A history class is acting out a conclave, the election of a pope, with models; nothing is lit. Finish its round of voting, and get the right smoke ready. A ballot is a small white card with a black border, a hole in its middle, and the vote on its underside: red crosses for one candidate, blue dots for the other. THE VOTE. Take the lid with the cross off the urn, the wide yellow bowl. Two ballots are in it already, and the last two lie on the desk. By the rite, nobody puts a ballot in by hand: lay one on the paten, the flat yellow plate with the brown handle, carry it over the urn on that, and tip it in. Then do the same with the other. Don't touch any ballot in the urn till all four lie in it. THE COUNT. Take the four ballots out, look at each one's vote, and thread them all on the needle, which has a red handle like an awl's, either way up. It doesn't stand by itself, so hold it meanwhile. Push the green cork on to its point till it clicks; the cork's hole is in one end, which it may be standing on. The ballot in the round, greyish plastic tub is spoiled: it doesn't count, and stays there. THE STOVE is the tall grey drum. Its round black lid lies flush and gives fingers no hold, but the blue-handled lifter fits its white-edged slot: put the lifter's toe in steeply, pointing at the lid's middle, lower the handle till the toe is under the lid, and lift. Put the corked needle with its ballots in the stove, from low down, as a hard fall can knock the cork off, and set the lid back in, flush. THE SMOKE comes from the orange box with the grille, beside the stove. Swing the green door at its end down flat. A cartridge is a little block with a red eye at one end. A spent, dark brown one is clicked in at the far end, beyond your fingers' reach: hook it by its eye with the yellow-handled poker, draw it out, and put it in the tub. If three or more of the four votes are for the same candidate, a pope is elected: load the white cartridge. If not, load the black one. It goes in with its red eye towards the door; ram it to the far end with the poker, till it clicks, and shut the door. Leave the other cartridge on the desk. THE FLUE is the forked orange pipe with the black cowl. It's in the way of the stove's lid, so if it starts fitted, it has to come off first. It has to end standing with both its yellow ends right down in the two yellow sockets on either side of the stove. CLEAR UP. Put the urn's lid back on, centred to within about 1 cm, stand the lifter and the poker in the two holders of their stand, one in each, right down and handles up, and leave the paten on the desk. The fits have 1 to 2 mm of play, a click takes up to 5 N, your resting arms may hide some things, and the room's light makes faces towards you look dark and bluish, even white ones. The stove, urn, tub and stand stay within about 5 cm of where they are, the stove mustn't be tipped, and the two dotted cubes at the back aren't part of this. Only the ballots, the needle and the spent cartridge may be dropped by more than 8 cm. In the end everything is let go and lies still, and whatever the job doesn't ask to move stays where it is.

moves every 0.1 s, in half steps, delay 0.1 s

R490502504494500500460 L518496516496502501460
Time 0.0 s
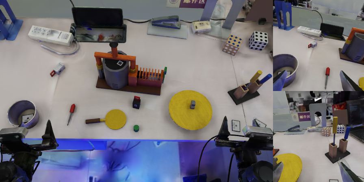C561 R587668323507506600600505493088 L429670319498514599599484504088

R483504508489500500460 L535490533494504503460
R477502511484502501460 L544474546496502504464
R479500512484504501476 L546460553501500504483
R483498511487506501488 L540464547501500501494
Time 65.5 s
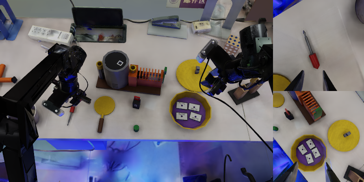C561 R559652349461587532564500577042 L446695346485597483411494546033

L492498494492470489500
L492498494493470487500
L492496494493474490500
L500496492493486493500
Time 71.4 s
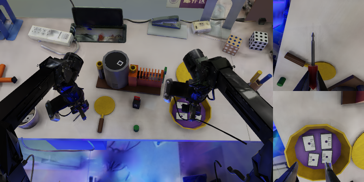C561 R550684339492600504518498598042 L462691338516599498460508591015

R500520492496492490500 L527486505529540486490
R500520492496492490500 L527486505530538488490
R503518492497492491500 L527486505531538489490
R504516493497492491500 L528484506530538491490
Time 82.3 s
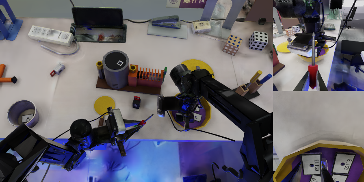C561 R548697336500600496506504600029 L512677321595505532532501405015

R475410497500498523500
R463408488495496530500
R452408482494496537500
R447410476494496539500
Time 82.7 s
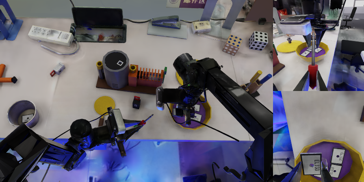C561 R541683334483598492504509600029 L512677321595505532532501405015

R441414473494496539500
R437418472495496538500
R433424470495496538500
R431428469494496537500
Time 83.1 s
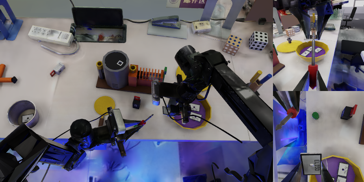C561 R529670328460591485498516599029 L512677321595505532532501405015

R452446479497498528500
R473464490500500517500
R485472495503502511500
R486474497504502510500
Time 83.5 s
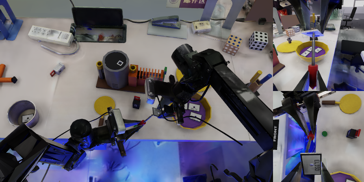C561 R522665324450585480495520598029 L512677321595505532532501405015

R484474498504502510500
R486476500504500510500
R491480503506500506500
R497482506506502503500
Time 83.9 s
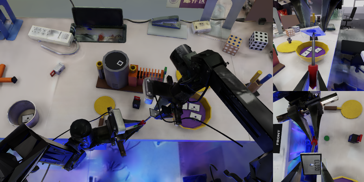C561 R520664323447583479494521598029 L512677321595505532532501405015

R500482506506502503500
R500484506506502503500
R500484506506502503500
R500484506506502503500
R500486506506502503500
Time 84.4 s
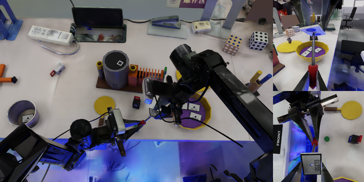C561 R520663323447582480494520598029 L512677321595505532532501405015

R501492504
R500496503
hold
hold
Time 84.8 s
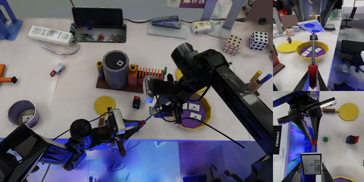C561 R520662324446582482495518598029 L512677321595505532532501405015

hold
R501502499
R500504497503502500500
R499508496
R496510499
R496512499
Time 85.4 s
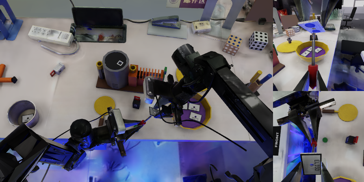C561 R519662324445582484495517598029 L512677321595505532532501405015

R496512499
R496512499
R496512499
R499510499
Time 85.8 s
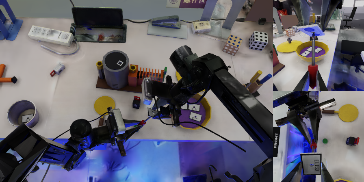C561 R518664323445582484495517598029 L512677321595505532532501405015

R501508499
R497514497
R490522496
R485528495
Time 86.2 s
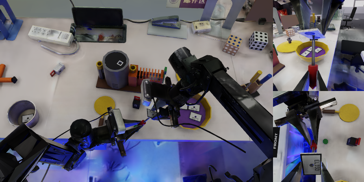C561 R517666323445582483495517598029 L512677321595505532532501405015

R485528495
R486526497
R490520498
R493518498
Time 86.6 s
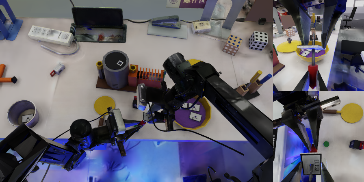C561 R515669322445582484495517598029 L512677321595505532531501405015

R492518497
R492518497
R492518497
R492516497
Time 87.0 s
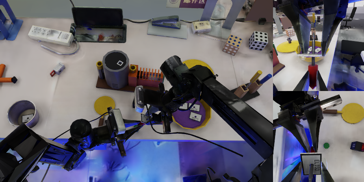C561 R513672321445582484496516599029 L512677321595505532531501405015

R494512497
R496508499
R499508499
R499506499
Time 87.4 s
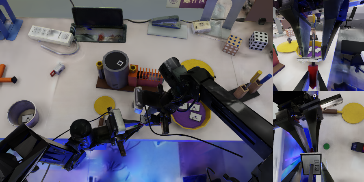C561 R513673321446582484496516599029 L512677321595505532532501405015

R499506499
R499506499
R499506499
R499504499
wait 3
R500500500499500499514
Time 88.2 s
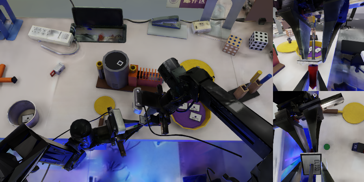C561 R513673321446582484496517599029 L512677321595505532532501405015

R500500500499500499514
R501500501500500500510
hold
hold
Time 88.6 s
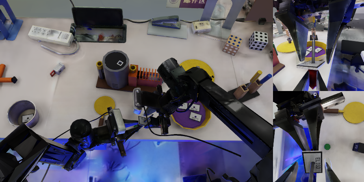C561 R513674321446583483495517598042 L512677321595505532532501405015

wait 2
R513480504
R525460509
R537448509
R539444506
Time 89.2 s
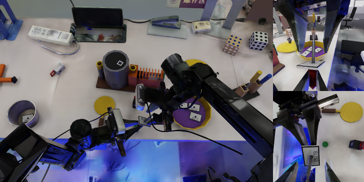C561 R517668324446583485497516599042 L512677321595505532532501405015

R542468506500498492500
R544492508502500484500
R552524519503502475500
R560540531503506469500
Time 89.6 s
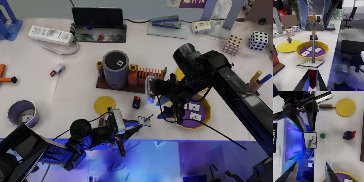C561 R524664326452587486499515599042 L512677321595505532532501405015

R548536526503504475500
R546536528506504475500
R547540532506504472500
R546542533505504473500
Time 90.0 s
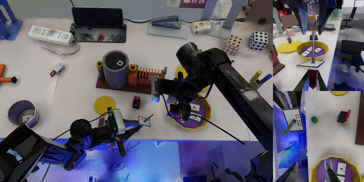C561 R533671332467594491504511599042 L512677321595505532532501405015

R546546536505504473500
R544546540508504473500
R542544538506504475500
R536542535505504476500
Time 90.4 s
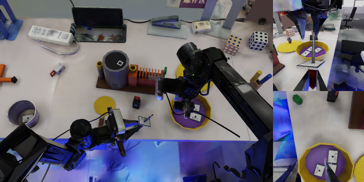C561 R541679339481598495509507599042 L512677321595505532532501405015

R532540530505502479500
R528534529505502482500
R524526525503502486500
R519522517502502487500
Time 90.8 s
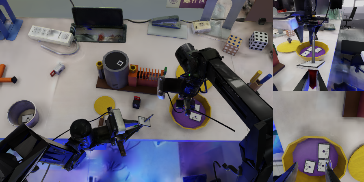C561 R546686344492600497511504599042 L512677321595505532532501405015

R514516514502502490500
R512514513503502492500
R511512512502500493500
R511512512502500493500
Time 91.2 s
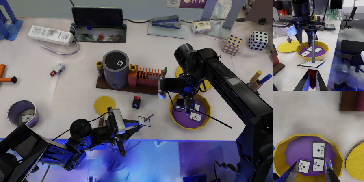C561 R547688346496600499512502599042 L512677321595505532532501405015

R511514509500502492500
R513512510502502493500
R510508507
R506506503
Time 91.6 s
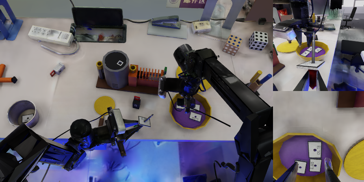C561 R549690348499600500513501599042 L512677321595505532532501405015

R504504501
R504504499
R504504499
R504502499
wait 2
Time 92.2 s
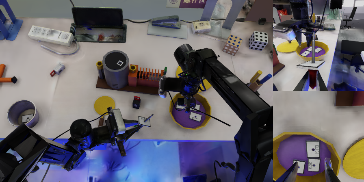C561 R549690348499600500513500599042 L512677321595505532532501405015

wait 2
R500520500501500499500
R500534500504500499500
R499530504
R496520507
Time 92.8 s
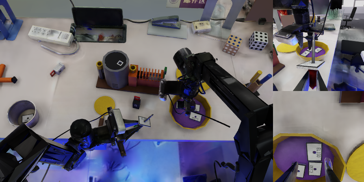C561 R550695347501600500513500599042 L512677321595505532532501405015

R496518507
R497520503
R497518503
R499508504
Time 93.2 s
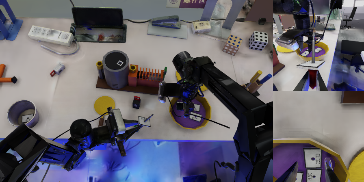C561 R550699348501600501513499599042 L512677321595505532532501405015

R497508506
R497512503
R497516503
R497512503
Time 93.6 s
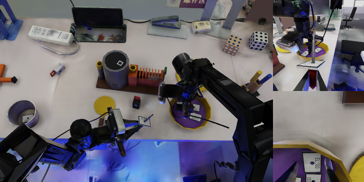C561 R550701348501600501513499599042 L512677321595505532532501405015

R497506503
R499502504
R499502504
R497504503
R497504503
R497502503
R497502503
R497502503
R499502504
R499502504
R497502503
R497502503
R497502503
R497502503501500501494
R497502503501500501494
R499502504501500501487
